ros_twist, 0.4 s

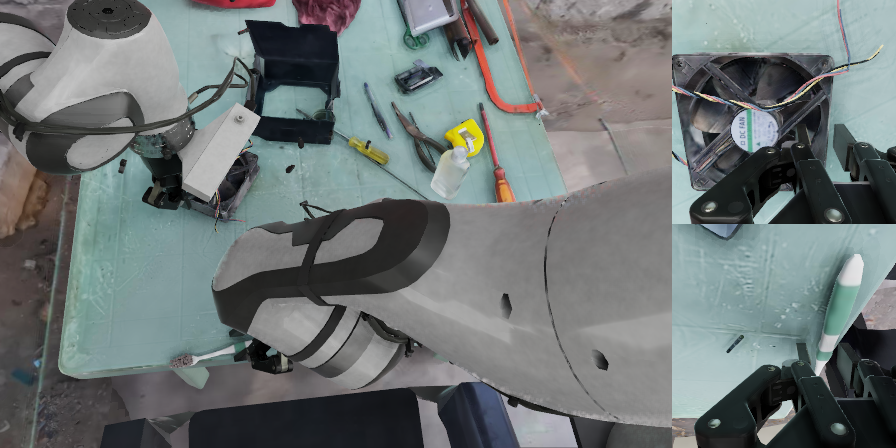R 223 83 15, -12 55 -82, -99 -17 3, 31. L 456 155 41, 0 0 -100, -87 50 0, 28. Camera 80 14 704, 42 -11 -90, -12 -99 7

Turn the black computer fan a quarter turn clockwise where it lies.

right_twist: {linear: {x: -0.002, y: -0.001, z: 0.017}, angular: {x: 0.01, y: 0.01, z: 0.00}}
right_gripper: {position: 0.000}
left_twist: {linear: {x: 0.000, y: 0.000, z: 0.000}, angular: {x: 0.00, y: 0.00, z: 0.00}}
left_gripper: {position: 0.000}
